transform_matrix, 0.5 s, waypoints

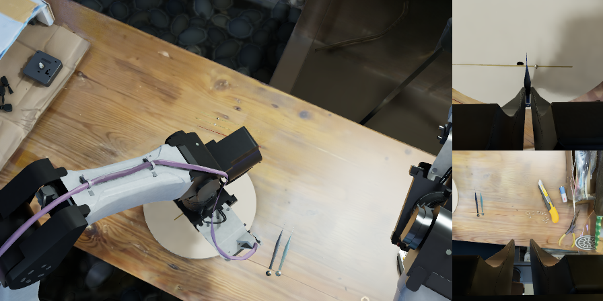R 280 -268 322, 48 1 -88, 1 -100 -1, 17. L 298 57 35, 2 -1 -100, -86 51 -2, 5. Camera 20 -113 1111, 33 12 -94, 35 -94 0
right matrix: 0.877 0.011 0.481 0.280 0.006 -1.000 0.010 -0.268 0.481 -0.006 -0.877 0.322; gripper: 0.017
left matrix: -0.508 -0.861 0.021 0.298 -0.861 0.508 -0.010 0.057 -0.002 -0.024 -1.000 0.035; gripper: 0.005

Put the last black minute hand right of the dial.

right matrix: 0.877 0.011 0.481 0.280 0.007 -1.000 0.011 -0.268 0.481 -0.006 -0.877 0.322; gripper: 0.016
left matrix: -0.473 -0.879 0.062 0.305 -0.881 0.471 -0.044 0.052 0.009 -0.075 -0.997 0.055; gripper: 0.000
